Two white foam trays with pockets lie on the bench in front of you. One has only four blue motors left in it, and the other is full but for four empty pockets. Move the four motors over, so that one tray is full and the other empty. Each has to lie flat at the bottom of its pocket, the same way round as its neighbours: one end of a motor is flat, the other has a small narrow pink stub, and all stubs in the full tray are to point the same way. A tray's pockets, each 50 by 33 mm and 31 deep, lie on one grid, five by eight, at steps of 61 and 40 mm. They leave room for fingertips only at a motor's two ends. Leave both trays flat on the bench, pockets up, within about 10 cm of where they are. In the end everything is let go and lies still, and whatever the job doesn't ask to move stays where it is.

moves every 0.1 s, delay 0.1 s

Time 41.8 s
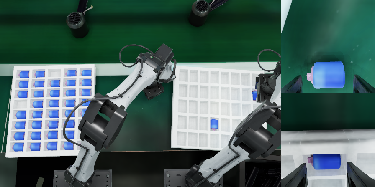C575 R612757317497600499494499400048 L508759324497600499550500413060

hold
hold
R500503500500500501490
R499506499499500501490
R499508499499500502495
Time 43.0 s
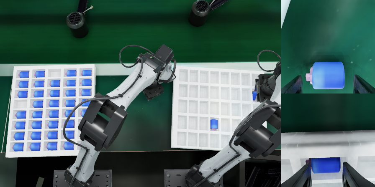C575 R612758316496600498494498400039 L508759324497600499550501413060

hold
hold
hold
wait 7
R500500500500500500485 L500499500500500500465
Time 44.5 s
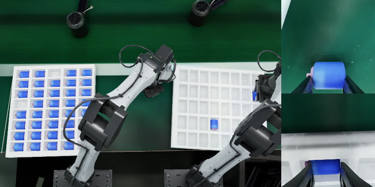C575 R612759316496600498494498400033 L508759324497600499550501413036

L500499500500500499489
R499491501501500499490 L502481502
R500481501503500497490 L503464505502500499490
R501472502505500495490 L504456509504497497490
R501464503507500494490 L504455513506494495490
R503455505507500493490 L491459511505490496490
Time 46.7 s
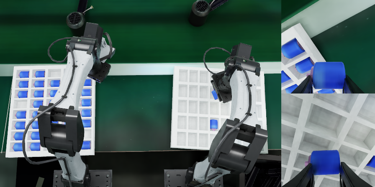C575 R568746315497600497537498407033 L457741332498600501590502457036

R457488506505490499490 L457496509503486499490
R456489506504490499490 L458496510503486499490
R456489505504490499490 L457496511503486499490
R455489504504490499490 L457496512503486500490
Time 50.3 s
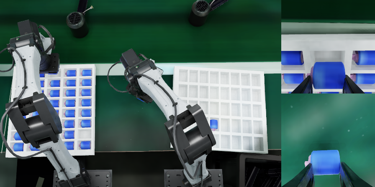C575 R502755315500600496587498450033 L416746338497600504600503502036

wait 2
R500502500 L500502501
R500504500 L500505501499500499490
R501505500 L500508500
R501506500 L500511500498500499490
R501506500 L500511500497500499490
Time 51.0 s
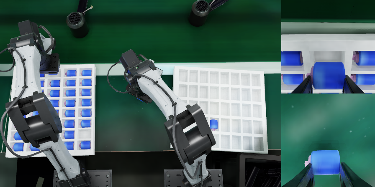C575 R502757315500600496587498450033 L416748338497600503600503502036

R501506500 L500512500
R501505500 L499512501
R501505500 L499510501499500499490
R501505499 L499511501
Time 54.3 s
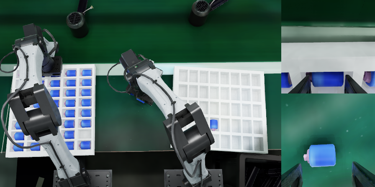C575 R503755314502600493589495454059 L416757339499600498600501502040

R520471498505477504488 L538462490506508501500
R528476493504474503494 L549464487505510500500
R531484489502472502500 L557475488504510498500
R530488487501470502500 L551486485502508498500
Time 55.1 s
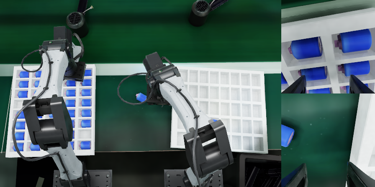C575 R521750307503600494600497503048 L441751332497600497599502484060

R529490490503469502500 L545486487504506499500
R530490490503469502500 L544487487504506498500
R529490490503469502500 L544487486504506498500
R529491490503469502500 L544487485503506498500
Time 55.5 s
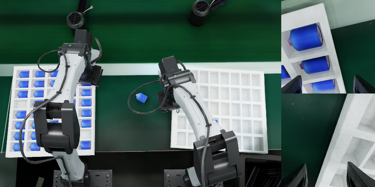C575 R533749302503600494594499534048 L457751328497600497597502475061

R529491489504469502500 L544487485503506498500
R530492489504468501500 L544487485503506498500
R530492489504468501500 L544488484503506498500
R529492490503468501500 L544488483503506498500
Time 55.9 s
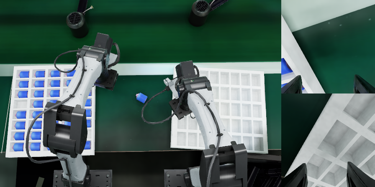C575 R542749299503600495583500556048 L469750326496600498595503468061

R529492489503468501500 L543488483502506498500
R529493488503468501500 L542488483502506498500
R529493487503468501500 L543488485502506498500
R529493488503467501500 L544488485502506498500
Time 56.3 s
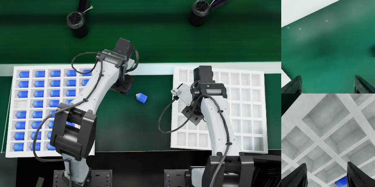C575 R553749295504600496564501577048 L482750321496600497592503460061

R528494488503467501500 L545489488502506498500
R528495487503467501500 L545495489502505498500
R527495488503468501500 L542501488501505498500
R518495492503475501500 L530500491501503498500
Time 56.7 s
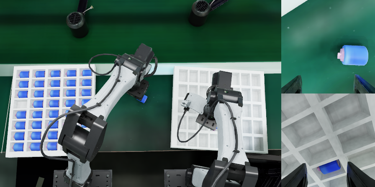C575 R563749291503600497540501591048 L495750317496600498588503453061

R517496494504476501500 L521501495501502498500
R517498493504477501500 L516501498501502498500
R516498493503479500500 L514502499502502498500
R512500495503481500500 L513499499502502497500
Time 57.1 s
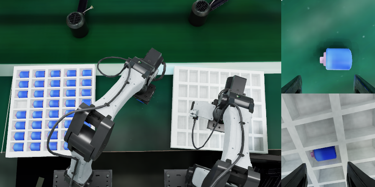C575 R569750289503600498520501598048 L499753316495600497587503451061

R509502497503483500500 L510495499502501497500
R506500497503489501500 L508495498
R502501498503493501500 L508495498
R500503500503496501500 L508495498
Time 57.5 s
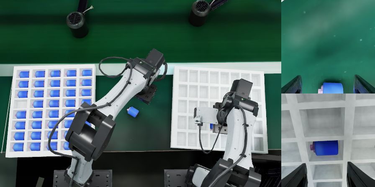C575 R572751288504600499507500600048 L499753316496600498587503451061

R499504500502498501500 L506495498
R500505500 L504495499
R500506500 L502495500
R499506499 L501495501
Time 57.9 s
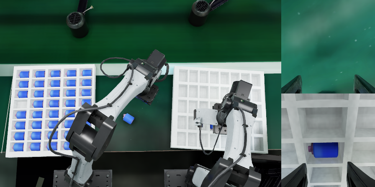C575 R572753288504600501505499600048 L501753316497600498587502451061

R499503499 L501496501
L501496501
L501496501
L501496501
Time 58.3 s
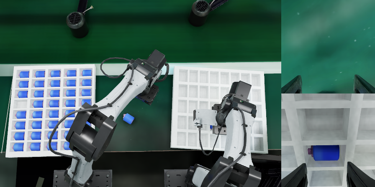C575 R572754288504600500505499600048 L501753316497600498587502451061

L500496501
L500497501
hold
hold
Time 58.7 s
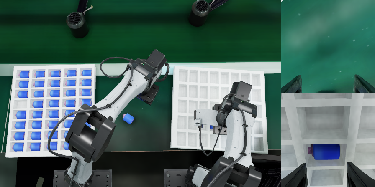C575 R572754288504600500505499600048 L501752316498600499587501451061

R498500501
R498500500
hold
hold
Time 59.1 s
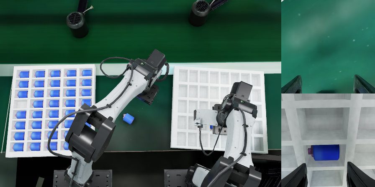C575 R572754288503600501505499600048 L501752316498600499587501451061

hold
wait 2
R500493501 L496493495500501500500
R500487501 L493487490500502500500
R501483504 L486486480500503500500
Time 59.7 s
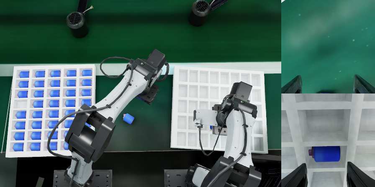C575 R571755287502600499505500600048 L501750316499600501587501451061

R503480508503500499500 L478492469499504501500
R504491510504500498500 L474502461497505503500
R503502508504500498500 L475508462496506503500
R501506505 L481509472497505503500
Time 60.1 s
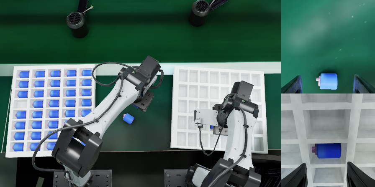C575 R572753289503600502505498600048 L494745305499600501586501449061

R499505501 L484512476497505502500
R499502500 L486514479498505502500
L486514479497505503500
L488513481497504503500
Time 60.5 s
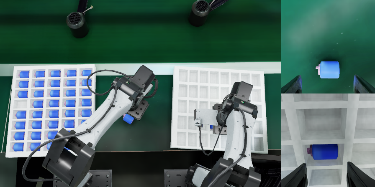C575 R572754288503600502505498600048 L491747301499600501585501447061

L489512484497504502500
L491511487497503502500
L492512489498503502500
L493514490498503502500
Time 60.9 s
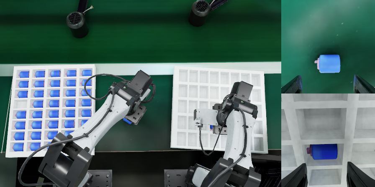C575 R572754289503600502505498600048 L490748299499600502584501446061

L493516489497503503500
L493517489497503503500
L493514490497503503500
L493512490497503503500
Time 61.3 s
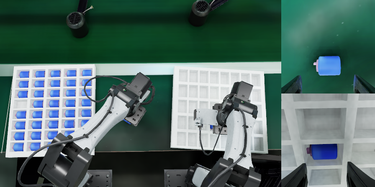C575 R572754289503600502505498600048 L490750297500600502584501446061

L494510492497503503500
L494509492497503503500
L494509492497503502500
L495509492497503502500
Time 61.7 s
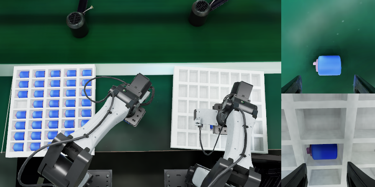C575 R572754289503600502505498600048 L489751297499600501583501445061

L496507494498502502500
L498504497
L499503498
L499502499
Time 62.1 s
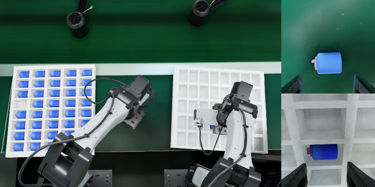C575 R572754289503600502506498600048 L489752296498600500582501443061

L499502499
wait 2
R499504500 L500506500499498500500
R498507500 L501510500
R497509498 L500512499499496501500
R497507498 L499510498498496501500
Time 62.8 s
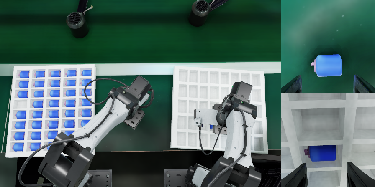C575 R572755289503600503506497600048 L489754296499600500582501443061

R498504499 L498510498498497501500
R498502499 L499510499499497501500
R498501499 L499512499499497501500
R498500499 L498512499498497502500
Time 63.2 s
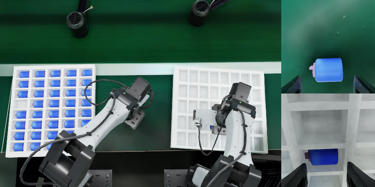C575 R572756289503600502506498600048 L489756296499600501583501444061

L498509498498497502500
L498507498498497501500
L499504499
L499504499
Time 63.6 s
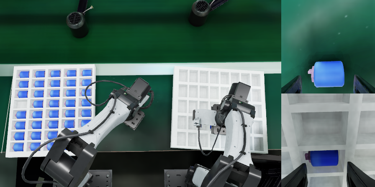C575 R571756289503600502506498600048 L489758296498600500583501444061

L499503500
L499503500
L499503500
hold
hold
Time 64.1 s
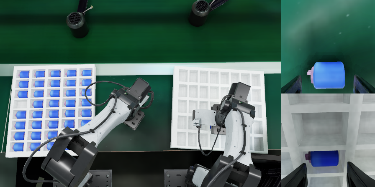C575 R571756289503600502506498600048 L488758295498600499584501445061

hold
hold
R500503499498500501488
R499505498497500501488
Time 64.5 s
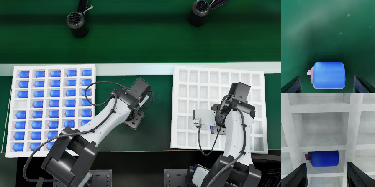C575 R571757289503600502506498600039 L488759295497600499584501446061

R499508497496500502494
R499508498496500502500
R500506498497500501500
R500503499
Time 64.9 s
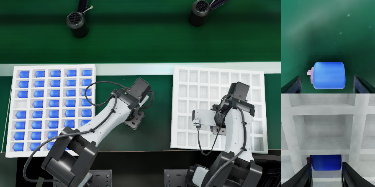C575 R571758288501600499506501600037 L488759295497600499584501446061

hold
hold
hold
hold
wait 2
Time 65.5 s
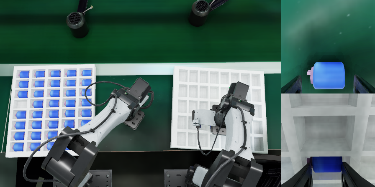C575 R571759288501600498506502600037 L489759295498600499584501446061

hold
hold
R501500501500500500487 L500499500500501500464
R501500501500501500487 L500499500500501500464
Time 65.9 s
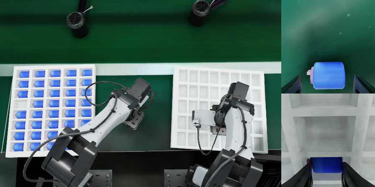C575 R571759288501600498506502600033 L489759295498600499584501446042

R501500501500500500491 L501499500500501500483
R501500501500500500491 L500499501501500500489
R501500501500500500492 L500499501501500501489
L500499501501500501489
R501490501503500499490 L501482503501500500490
R501481501507500497490 L503465506502500499490
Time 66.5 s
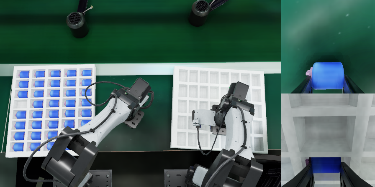C575 R571759288501600498506502600033 L488758295497600497584501446036

R501472502511500495490 L504457509504498498490
R502466503514500494490 L503456511506497496490
R502465504511500495490 L490460510506495497490
R503466506507500497490 L479464511506493497490
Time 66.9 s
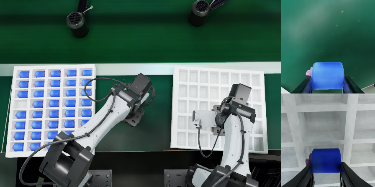C575 R571751287505600507506493600033 L488748295497600497584501446036

R497468509505504497490 L468472513506492498490
R491468510506507497490 L463478513506493498490
R478475506505512498490 L459485511505494499490
R470479505504515498490 L456491507503495500490
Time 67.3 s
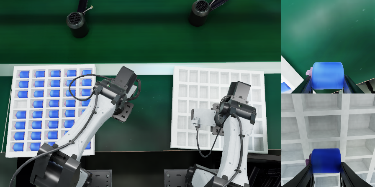C575 R566745288505600506508493599033 L477741299500600501590501457036

R465484504504518498490 L454496503502496501490
R465487504504521499490 L453498501501497502490
R465488503504523499490 L454498501501497502490
R464489502504524500490 L454498502502497502490
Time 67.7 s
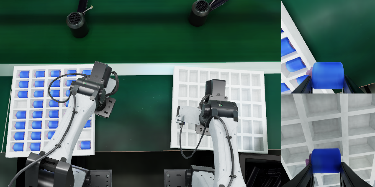C575 R553743287506600503520496598033 L462741301499600502594501465036

R463489502504524500490 L455498501502497501490
R462489503504524500490 L455498501502498501490
R462490504504524501490 L456497501501498501490
R461492504503524501490 L457497502501498501490
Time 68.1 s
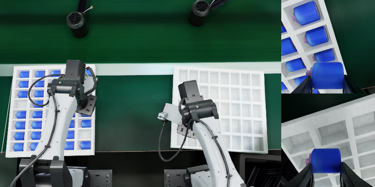C575 R539743285507600502536496593033 L447741302498600502596502473036

R461492503503524501490 L457497503502498501490
R460492503503524502490 L457497505502498501490
R460492502503524503490 L457497508502498501490
R459492502502524503490 L457496511502497502490
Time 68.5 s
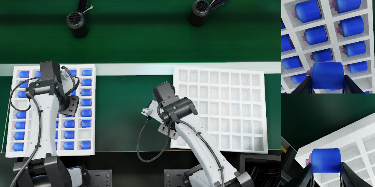C575 R525743284508600500554496584033 L431741301498600501598502481036

R457492502502523503490 L456495512503497502490
R456492502502523504490 L456495512503497502490
R456492501502522505490 L455495511503497502490
R455492501502522506490 L455495511503497502490
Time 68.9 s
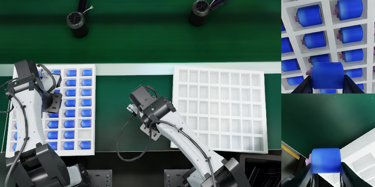C575 R513743283509600499567495574033 L419741303498600502599503487036

R454492500501522506490 L455495511503496502490
R453492500501522506490 L455496511503496502490
R452492500501521506490 L455496510502496502490
R452492500501521506490 L454496510502496502490
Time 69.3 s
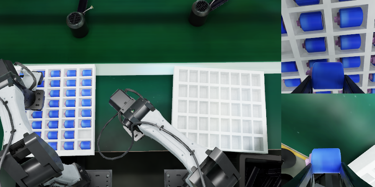C575 R500743282507600498579496561033 L404741305496600503600504495036

R452492500501521506490 L454498509502496502490
R453492500501521506490 L455500508502495502490
R453492500501520506490 L465503506501496501490
R453492499501520507490 L475505505501498501490
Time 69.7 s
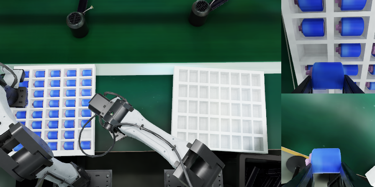C575 R486743281505600498588497546033 L390743307495600503600505502036

R453492499501520506490 L485508503
R453492499501520506490 L491511503
R453492499501519506490 L494507501
R457493498501518506490 L499506497
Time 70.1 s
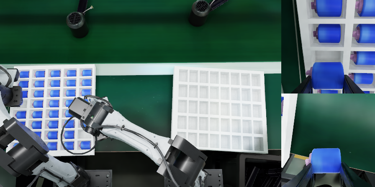C575 R471743280501600499595499531033 L387745309493600505600507502036

R468492499500514505490 L500506495
R473492499500513504490 L500506495
R476492500500511504490 L500506495
R476493499501509504490 L500505495
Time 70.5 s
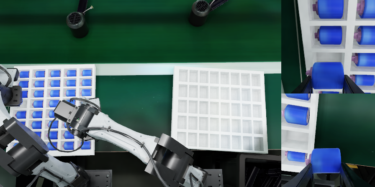C575 R461743280499600499599502517033 L387745308494600505600506502036

R479493499500508504490 L500504496
R483492499500506503490 L500503498
R487492500500505503490
R488493500501504503490
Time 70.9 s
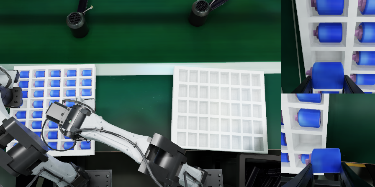C575 R457743279498600499599502511033 L387746307494600504600506502036

R487494500501504503490
R486494500501503503490
R486494500501503503490
R489493500501503503490
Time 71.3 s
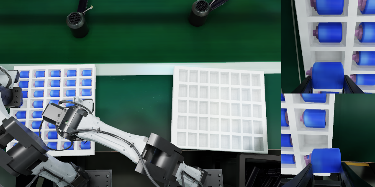C575 R454744279497600499600503507033 L387746307494600504600505502036

R492493500501502503490
R494492501
R494492501
R495492501
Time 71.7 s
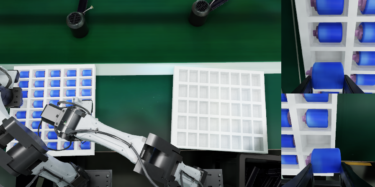C575 R454744279497600499600503506033 L387746307494600504600506502036

R494492501
R495494500
R497495500
R499497500
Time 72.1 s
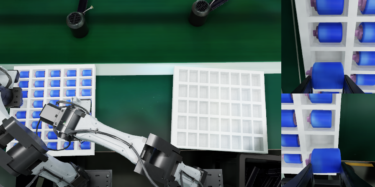C575 R452743279495600500600505506033 L387746307494600504600506502036

R500498500
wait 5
L501502499
L501506499499499499490
L501508498498499498490
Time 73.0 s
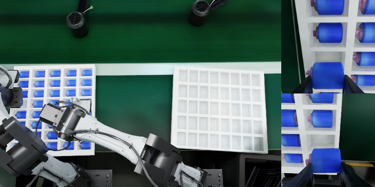C575 R452743279495600500600505506033 L387747307495600504600505502036

L501508499498499498490
L501508499498500498490
L501505500
L500505500
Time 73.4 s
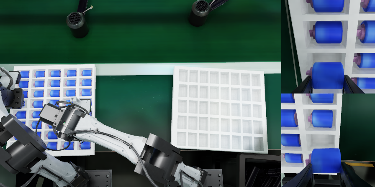C575 R452743279495600500600505506033 L387750307497600501600503502036

L500506501499500499490
L500508500
L500509500498500498490
L500508501
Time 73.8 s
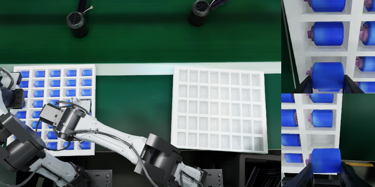C575 R452743279495600500600505506033 L387752307498600500600502502036

L500506501
L500507500498500499490
L500507500
L499508500
